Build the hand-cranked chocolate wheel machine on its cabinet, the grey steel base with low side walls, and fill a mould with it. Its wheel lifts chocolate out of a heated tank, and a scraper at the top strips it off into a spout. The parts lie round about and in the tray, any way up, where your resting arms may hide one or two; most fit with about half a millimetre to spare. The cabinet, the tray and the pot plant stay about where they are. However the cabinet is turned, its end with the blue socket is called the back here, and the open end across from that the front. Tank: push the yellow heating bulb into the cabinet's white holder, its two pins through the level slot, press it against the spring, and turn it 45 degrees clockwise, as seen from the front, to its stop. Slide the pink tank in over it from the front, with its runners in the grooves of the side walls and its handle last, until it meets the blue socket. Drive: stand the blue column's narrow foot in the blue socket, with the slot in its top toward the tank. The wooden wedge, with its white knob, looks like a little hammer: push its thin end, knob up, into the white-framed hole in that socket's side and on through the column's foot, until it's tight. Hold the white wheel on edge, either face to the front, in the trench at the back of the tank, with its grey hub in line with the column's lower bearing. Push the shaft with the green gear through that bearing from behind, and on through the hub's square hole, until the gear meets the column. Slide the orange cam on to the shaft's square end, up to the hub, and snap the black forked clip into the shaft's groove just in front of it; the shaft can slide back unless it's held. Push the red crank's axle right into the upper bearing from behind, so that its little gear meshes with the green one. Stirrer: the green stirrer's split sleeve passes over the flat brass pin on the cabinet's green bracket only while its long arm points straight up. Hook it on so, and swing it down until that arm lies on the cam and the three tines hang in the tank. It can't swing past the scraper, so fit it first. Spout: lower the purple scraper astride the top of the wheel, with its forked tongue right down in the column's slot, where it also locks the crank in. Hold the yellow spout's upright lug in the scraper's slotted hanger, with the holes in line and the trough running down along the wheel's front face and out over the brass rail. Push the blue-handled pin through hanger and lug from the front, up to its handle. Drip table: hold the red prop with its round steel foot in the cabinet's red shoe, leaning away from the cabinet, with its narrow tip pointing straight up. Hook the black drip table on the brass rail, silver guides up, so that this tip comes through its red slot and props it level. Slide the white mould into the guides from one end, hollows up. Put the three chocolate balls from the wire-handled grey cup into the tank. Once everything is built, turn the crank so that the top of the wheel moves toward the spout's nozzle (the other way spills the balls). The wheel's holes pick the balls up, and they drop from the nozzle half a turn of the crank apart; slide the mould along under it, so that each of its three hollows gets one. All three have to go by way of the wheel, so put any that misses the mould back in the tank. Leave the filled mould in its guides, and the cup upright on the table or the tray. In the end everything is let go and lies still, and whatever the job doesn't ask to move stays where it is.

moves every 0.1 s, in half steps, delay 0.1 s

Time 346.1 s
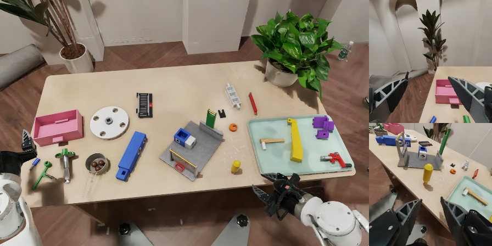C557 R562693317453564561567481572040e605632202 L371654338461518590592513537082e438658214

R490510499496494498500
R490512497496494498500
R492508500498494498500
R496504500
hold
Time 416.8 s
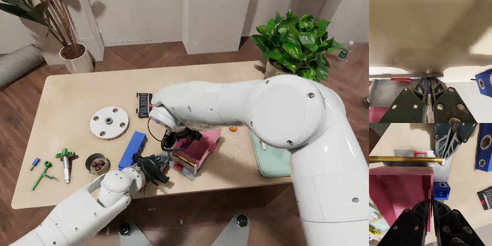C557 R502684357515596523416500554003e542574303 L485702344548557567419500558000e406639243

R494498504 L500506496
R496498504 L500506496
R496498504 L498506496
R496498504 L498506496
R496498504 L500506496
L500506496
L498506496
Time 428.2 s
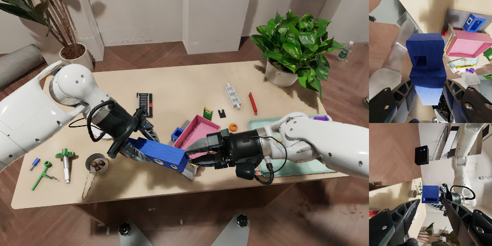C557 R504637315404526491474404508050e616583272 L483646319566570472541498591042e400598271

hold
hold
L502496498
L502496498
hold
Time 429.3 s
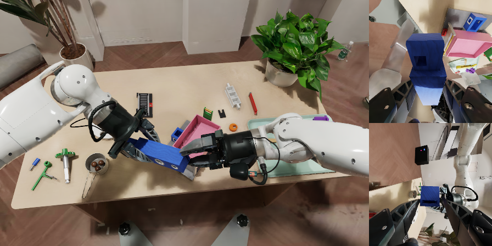C557 R500638315404526491474404509050e614582275 L483646319566570471541498591042e400596271

R480508499
R480508497
R482506497
R488504497498498502500
R490504497
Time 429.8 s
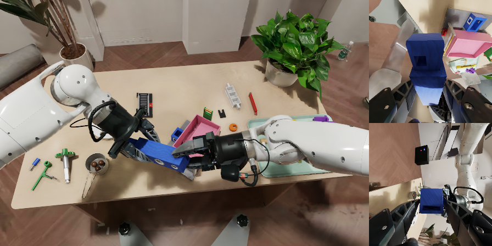C557 R495640315404525491474404509050e611582279 L483646319566570472541498591042e400596271

R488506499
R486504499
R488504499
R494504500500500500460
R498502500500500500460
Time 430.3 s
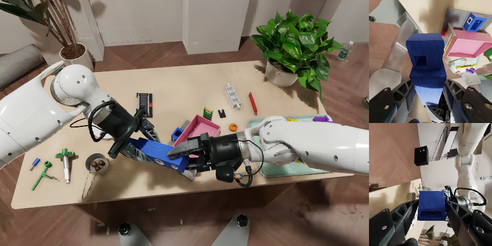C557 R493641314404525490474404509045e609583281 L483646319566570472541498591042e400596271

R500502500500500500461
R500502500500500500461
R500502500500500500461
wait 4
L500500500500500500514
L500500500500500500512
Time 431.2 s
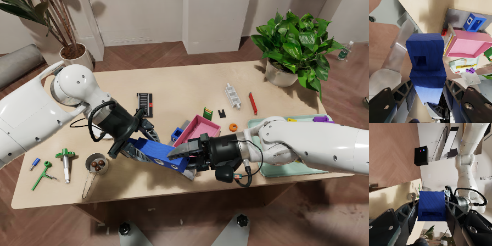C557 R492641314404525490474404509040e609583282 L483646319566570472541498591042e400596271

L500500500500500500510
hold
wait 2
L486488507
L473474512
L471466514
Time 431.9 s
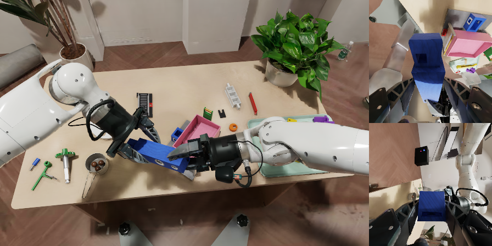C557 R492641314404525490474404509040e609583281 L481644320565570471542498591053e400595271

L473468508
R514494503490512497490 L480470499e493472490
R528492506480522495490 L485472491e491468485
R533490512476524493490 L486472471
R531490520476526493490 L489466457
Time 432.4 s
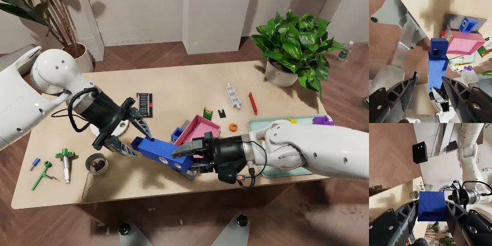C557 R496641315404527497473406522040e612582278 L476636319566570472541498591053e398590268

R516492527480524495490 L491462445498496500500
R506498528480520495490 L494460441494490500500
R501502522486514495490 L495468454494490500500
R497502520486514495490 L474476462492484500500
R497504524480518493490e498500502 L452478461488478499500e473494426
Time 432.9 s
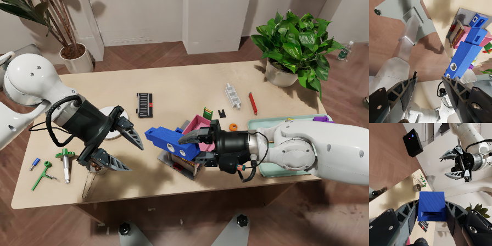C557 R499640323406533511475414544040e615580274 L473628307568569474534502594053e392588256

R497502520486514495490e500502502 L458482469490480499500e480494437
R493500520486514497490 L453502489490480501500
R493506524480518495490 L440516504488478501500
R493502518486514495490 L445518511488480499500
R493502518486514495490 L462532524488478499500
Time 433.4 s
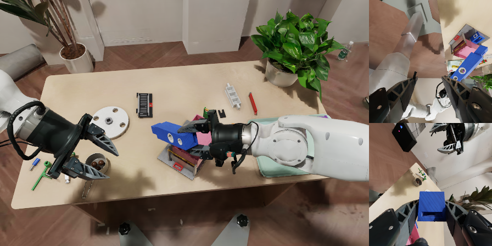C557 R499641330411540521480423561040e613578276 L461626303572566481516511598053e387588243

R491502521482516495490 L470546536486476499500
R491500519486514495490 L474546532486478499500
R493502524486514495490 L484548537486478499500
R490504525482516495490 L489552543486476499500
R491502523486514495490 L490548537488480501500
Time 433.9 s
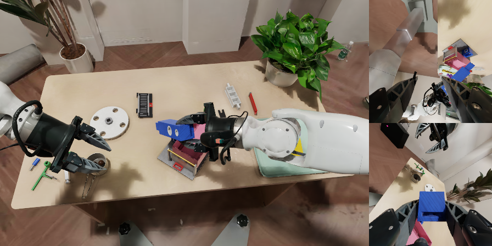C557 R497642336416547528488435575040e610576279 L455637313576564489496521598053e388590244

R491502523484516493490 L496550536488480501500
R490504529480520493490e483500519 L503556540486476499500
R489498521488512495490e487504515 L502544526488482499500
R491504521484516495490 L509538521490484499500
R490510529476522495490 L520542525488482499500
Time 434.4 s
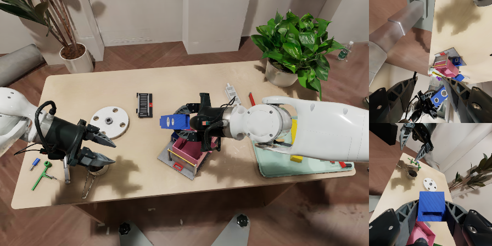C557 R496643343424556533499448585040e605575283 L455648322578563497479530593053e389592249

R486506535476522495490 L525542520488484499500
R486508535476524493490 L523536515490486499500
R486506535476524493490 L514520507494492502500
R486506535476524493490 L504508498
R488508537476524493490
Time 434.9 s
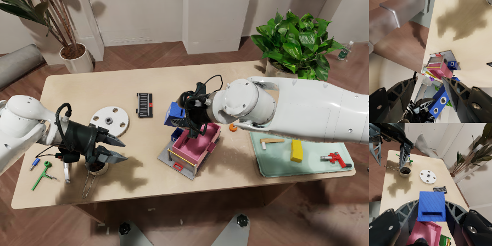C557 R494645353437569536518468593040e596573290 L459656326578563502468537587053e390593252

R486510537476524493490
R488512537476524493490e456514529
R488512533478522493490e458518527
R491510519486514497490
R497514512488512497490
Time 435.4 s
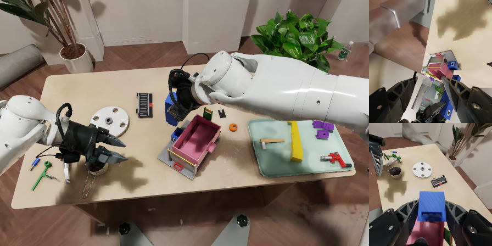C557 R492648362449580533537486592040e586574297 L460656326578563502468537587053e390593252

R503520508484516497490
R501518508486514497490
R500512504492508498490
R502510500492506498490
R504512496490508497490
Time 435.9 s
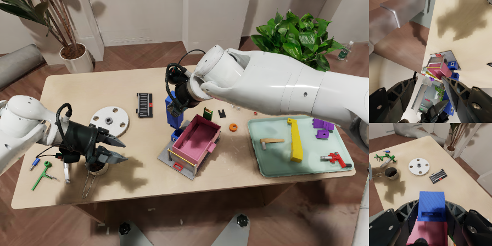C557 R493651364455585529547494588040e581575299 L459656326578563502468537587053e390593252

R506512494492510498490
R504512492492508498490e490488501
R502510492492506500490e488484501
hold
R502498504
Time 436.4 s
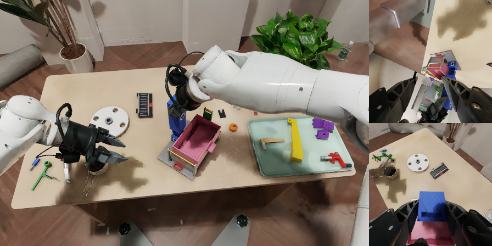C557 R495654362459587526553500585040e580574300 L459656326578563502468537587053e390593252

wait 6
R504502498
R508506495502498500490
R512508493504498500490
R508510495
R504510498
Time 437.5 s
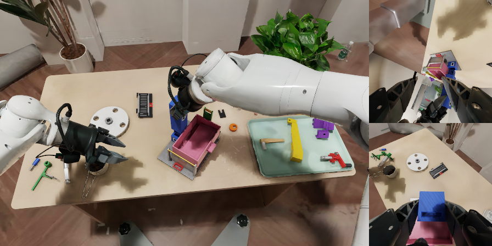C557 R496655362458587527553498585040e581574299 L459656326578563502468537587053e390593252

R502514498e494494502
R502518498e492494501
R500512498
R498508498
R500508498
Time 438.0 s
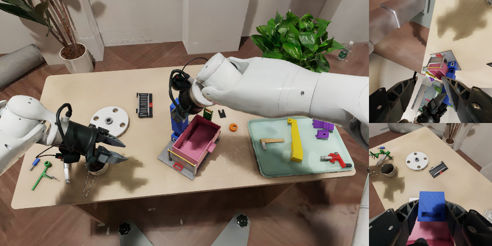C557 R496658362458587528553498585040e580574299 L459656326578563502468537587053e390593252

R500512498
R500516498
R502518500
R504518500
R504516500
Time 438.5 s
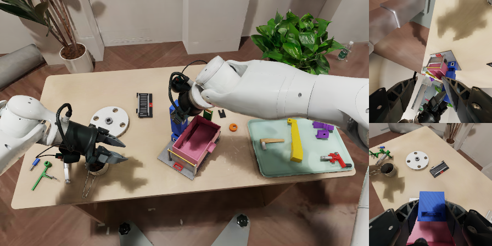C557 R496660362458587527553499585040e580575300 L459656326578563502468537587053e390593252

R504518500
R504516500
R504516500
R502518500
R502516500
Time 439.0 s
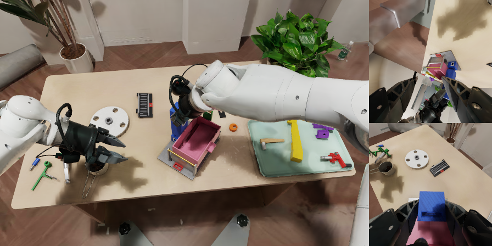C557 R496663362458586527553499585040e580576300 L459656326578563502468537587053e390593252

R504516500
R504518500
R504518500
R504516500
R504514500
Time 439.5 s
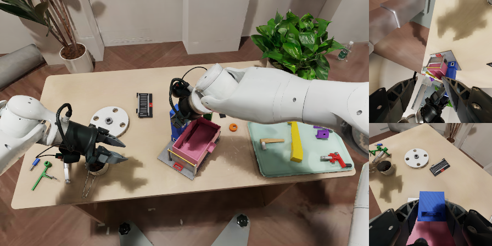C557 R496665362458586527553499585040e579577301 L459656326578563502468537587053e390593252

R504514500
R504512500
R504512500
R504512500
R504512500
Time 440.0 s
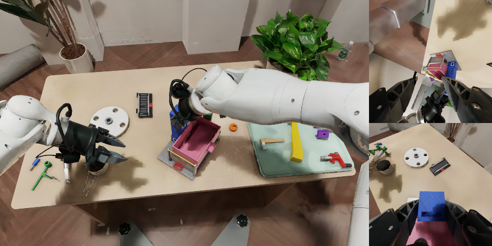C557 R496666362458586527553499585040e579578301 L459656326578563502468537587053e390593252

R500500500
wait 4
R500502500500500502514
R500502500500500502507
R500502500500500500505
hold
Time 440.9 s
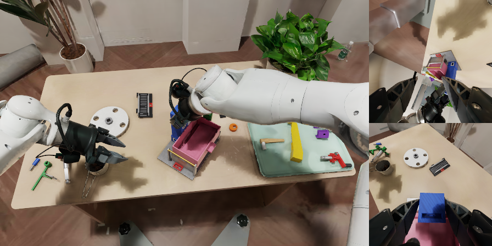C557 R496666362458586528553498585048e579578301 L459656326578563502468537587053e390593252

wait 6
R500500500500500500505
R500500500500500500505
hold
hold
hold
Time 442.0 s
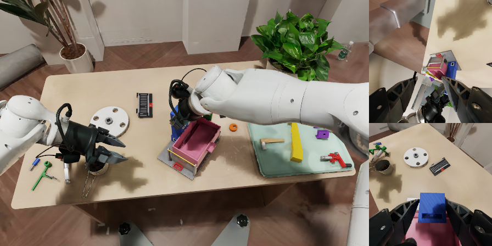C557 R496667362458587528553498585051e579578301 L459656326578563502468537587053e390593252

hold
R510480493
R519460487
R525444488
R527440488
R527448488502496500500
R525458490502492502500
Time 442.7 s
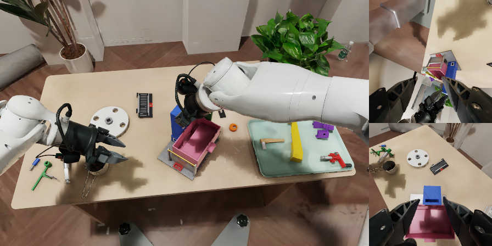C557 R501657358458587527552499585051e585573297 L459656326578563502468537587053e390593252

R540476495502492500500
R556490497502492500500
R566504498502492500480
R572512500502492500480
R562512500502492500489
